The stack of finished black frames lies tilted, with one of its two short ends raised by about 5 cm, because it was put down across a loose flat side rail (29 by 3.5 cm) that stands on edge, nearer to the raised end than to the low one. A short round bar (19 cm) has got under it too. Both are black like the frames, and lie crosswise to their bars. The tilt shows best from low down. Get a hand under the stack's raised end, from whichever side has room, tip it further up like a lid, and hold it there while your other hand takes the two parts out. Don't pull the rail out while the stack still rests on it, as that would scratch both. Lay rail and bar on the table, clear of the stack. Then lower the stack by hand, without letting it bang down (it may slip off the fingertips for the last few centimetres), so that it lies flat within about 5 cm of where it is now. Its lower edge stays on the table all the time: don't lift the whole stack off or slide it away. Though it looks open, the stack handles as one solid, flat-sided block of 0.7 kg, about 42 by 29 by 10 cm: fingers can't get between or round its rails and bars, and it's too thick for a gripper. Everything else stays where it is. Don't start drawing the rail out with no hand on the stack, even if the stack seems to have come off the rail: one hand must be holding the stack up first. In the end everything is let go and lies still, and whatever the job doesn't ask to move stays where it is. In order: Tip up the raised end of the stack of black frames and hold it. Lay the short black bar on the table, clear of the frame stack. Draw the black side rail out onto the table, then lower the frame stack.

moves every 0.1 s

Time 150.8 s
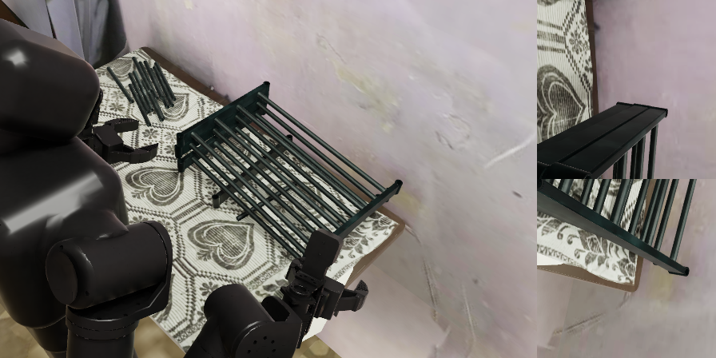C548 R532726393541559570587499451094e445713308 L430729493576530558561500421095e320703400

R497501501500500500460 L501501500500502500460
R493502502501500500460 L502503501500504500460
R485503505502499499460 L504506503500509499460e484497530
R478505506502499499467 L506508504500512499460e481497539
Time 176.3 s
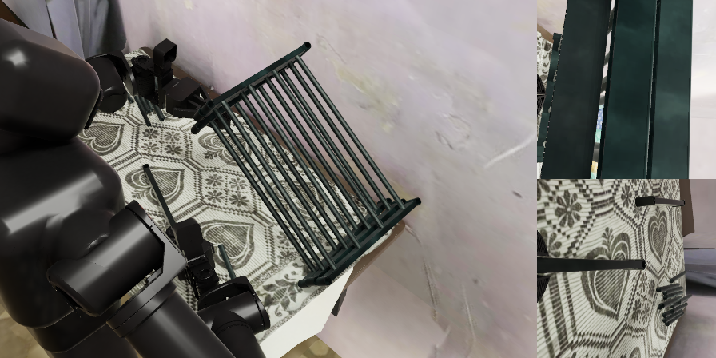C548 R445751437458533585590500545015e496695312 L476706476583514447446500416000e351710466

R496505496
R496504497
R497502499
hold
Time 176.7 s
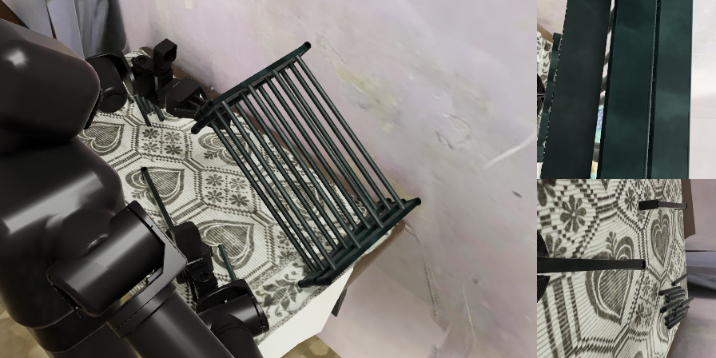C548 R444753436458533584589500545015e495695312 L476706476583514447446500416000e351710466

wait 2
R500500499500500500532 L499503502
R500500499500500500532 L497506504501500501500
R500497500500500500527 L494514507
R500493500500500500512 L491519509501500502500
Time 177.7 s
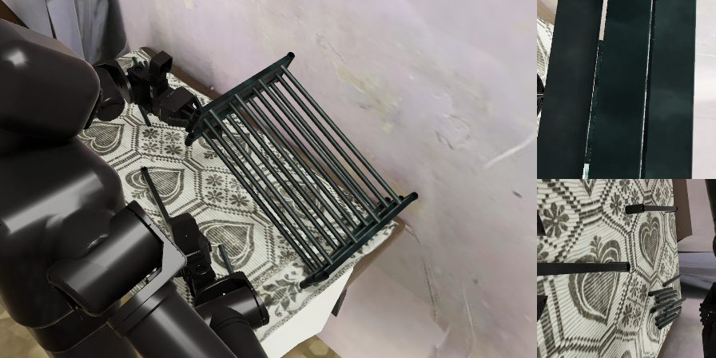C548 R443744435457533584589500545045e498691310 L470720482583519447446500416000e348710465

R504467497 L490532511501500503500
R504470497 L490533510
R503479498 L491533508501500502500
R502486500 L492533508501500503500
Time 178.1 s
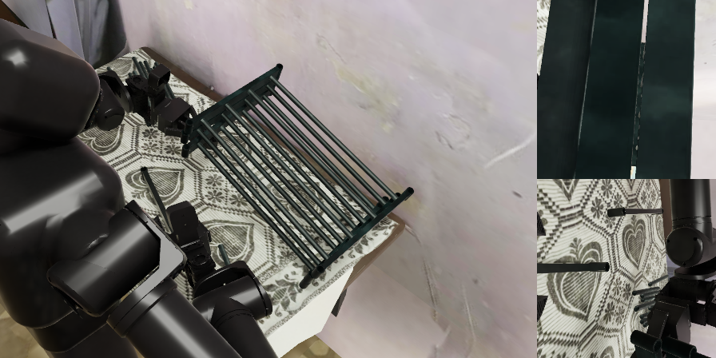C548 R444734434457532584589500545045e501685307 L466731486582522448447500415000e349711464

R502493500 L493532506
R502496501 L494530506501500502500
R502499501 L496529505
R502499501 L497527505
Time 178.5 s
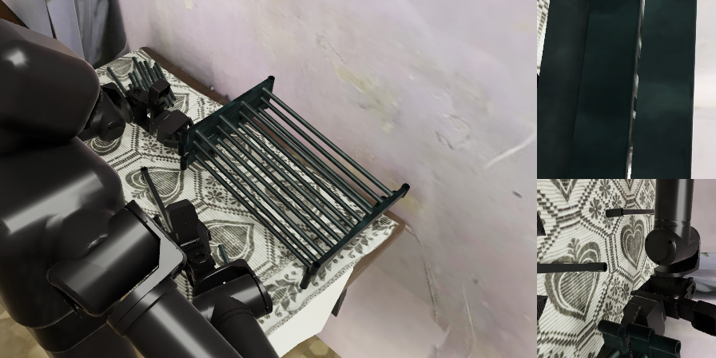C548 R444733434457532584589500545045e501684307 L463745489582525448446500416000e351712463

R502498501 L498525504
R502499501 L498523504500500501500
L497518504
L495514505
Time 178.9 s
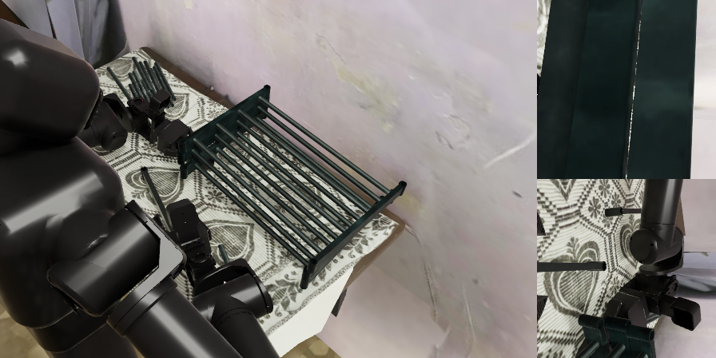C548 R444733434457532584589500545045e501684307 L462754490582526448446500416000e355713463

L492509507
L489505508
L486501511
L484500513
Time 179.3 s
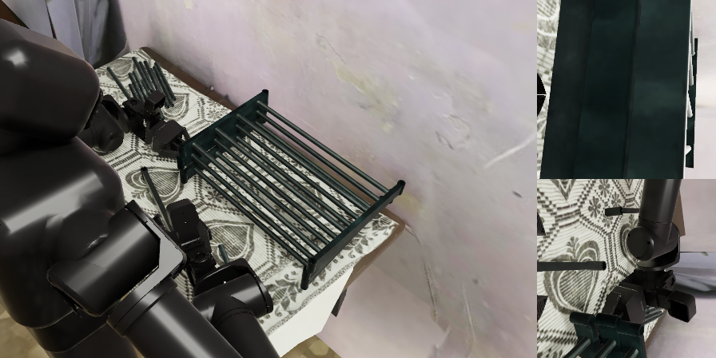C548 R444733434457532584589500545045e501684307 L457756492581526448446500416000e355712464

L484497513
L485495511
L488498508
L490498505
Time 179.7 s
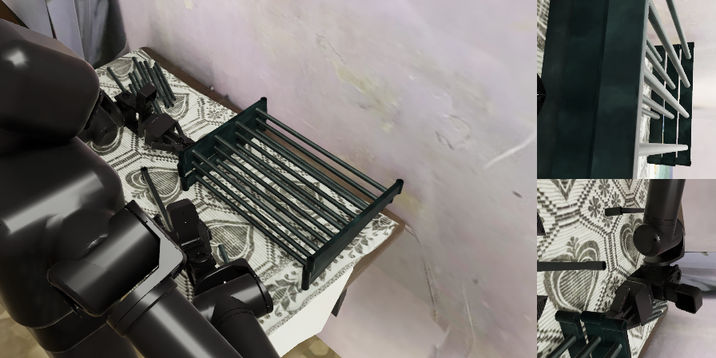C548 R444733434457532585589500545045e501684307 L453753496582525448446500416000e353711465

L492497504
L492497504
L493498503
L494499502
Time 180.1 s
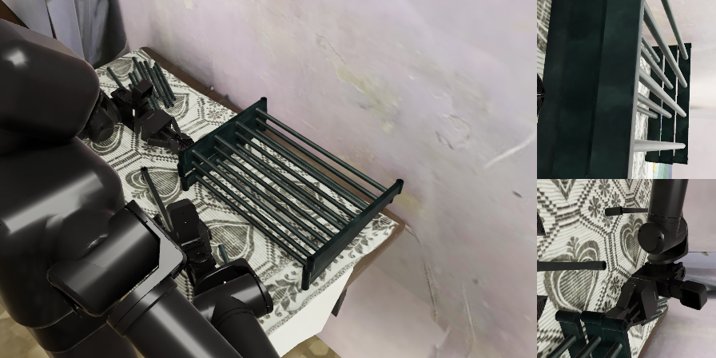C548 R444733434457532585589500545045e501684307 L450752498582525448446500416000e351711466

L495499502
L495498502
L495498502
L497499501
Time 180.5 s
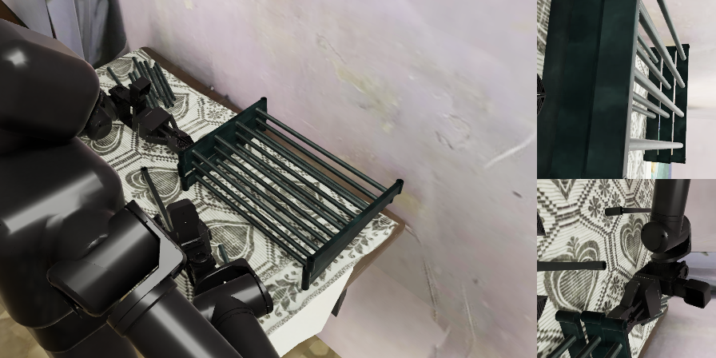C548 R444733434457532585589500545045e501684307 L449750499582525448446501416000e350710466

L498501500
L498502500
L498503500
L498503500
L498502500
L498502500
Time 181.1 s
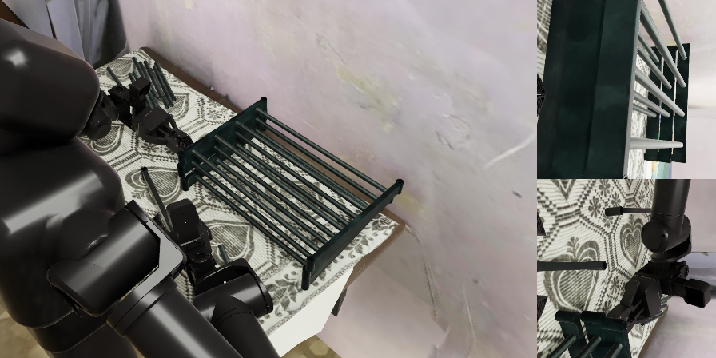C548 R444733434457532585589500545045e501684307 L449750498582525448446500416000e350710466

hold
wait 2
L499496500500500500540
L497493499500500500540
L494485497501500500540
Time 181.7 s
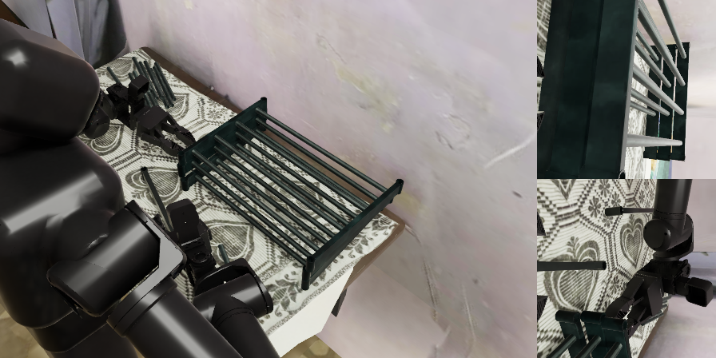C548 R444733434457532585589500545045e501684307 L448749498581526448446499416031e347709466

L492480496501500500525
L490476496500500499513
L490477495500500499506
L493484496
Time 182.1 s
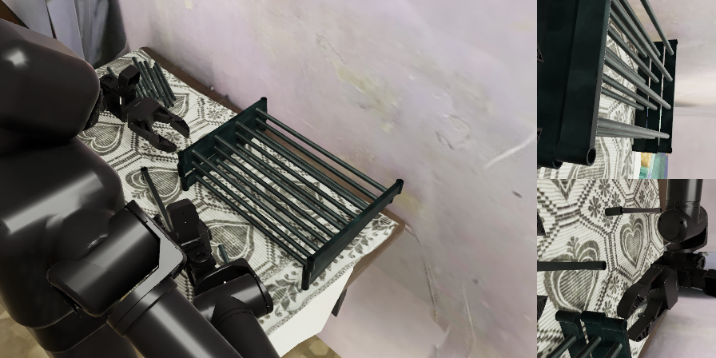C548 R444733434457532585589500545045e501684307 L444740497581526448446500416050e340707465

L496489497
L498494499
L500498500
hold
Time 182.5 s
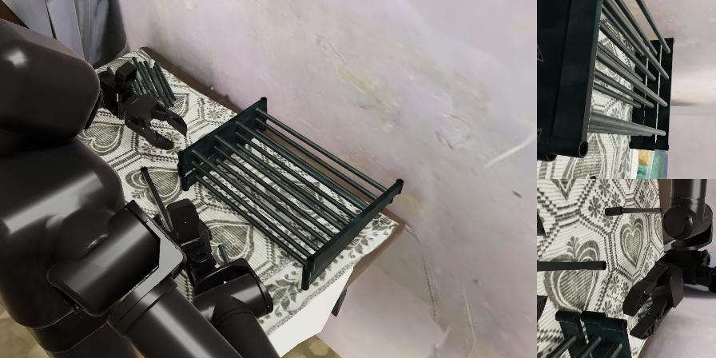C548 R444733434457532585589500545045e501684307 L443738496581526448446500416050e338706465

hold
hold
hold
hold
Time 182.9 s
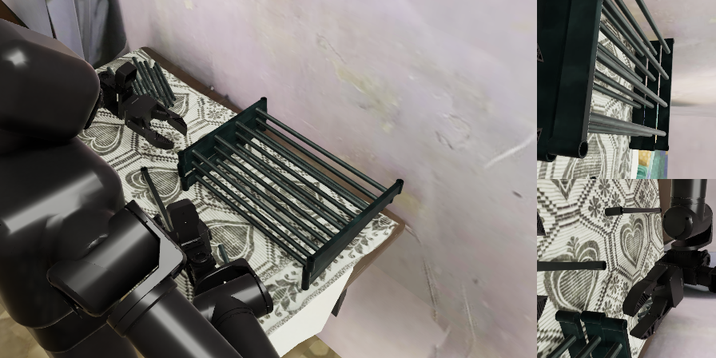C548 R444733434457532585589500545045e501684307 L443738496581526448446500416050e338706465

hold
hold
hold
hold
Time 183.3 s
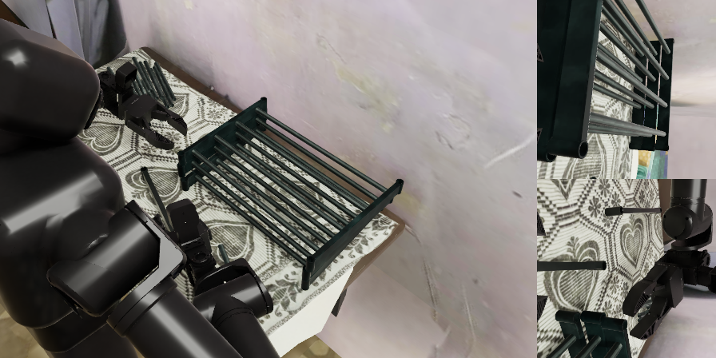C548 R444733434457532585589500545045e501684307 L443738496582526448446500416050e338706465

hold
hold
hold
hold
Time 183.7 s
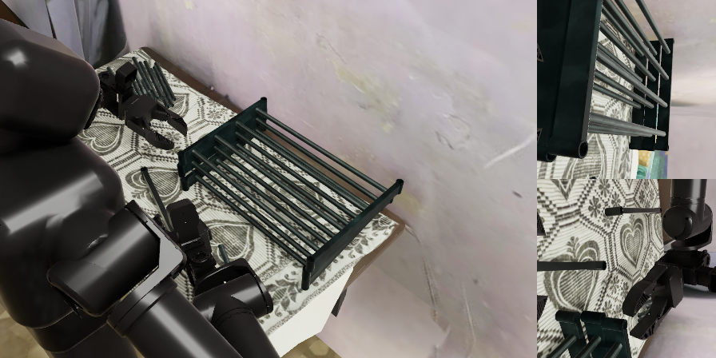C548 R444733434457532585589500545045e501684307 L443738496582526448446500416050e338706465

done
